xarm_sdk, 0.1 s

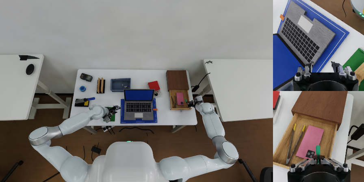R 527 -547 77, 48 13 -87, 27 -96 1, 6. L 460 84 97, 31 -43 -85, -50 68 -53, 49. Camera 77 -47 1375, 40 -2 -91, -3 -100 2
right.set_servo_cartesian([527.1, -546.6, 76.5, 179.7, -29.6, 16.1])
right.set_gripper_position(66)
left.set_servo_cartesian([459.7, 83.7, 97.2, -148.1, -0.2, -143.7])
left.set_gripper_position(499)

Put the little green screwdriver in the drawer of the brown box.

right.set_servo_cartesian([564.9, -549.9, 75.1, 180.0, -30.0, 3.6])
right.set_gripper_position(0)
left.set_servo_cartesian([459.7, 83.5, 97.3, -148.1, -0.2, -143.7])
left.set_gripper_position(509)
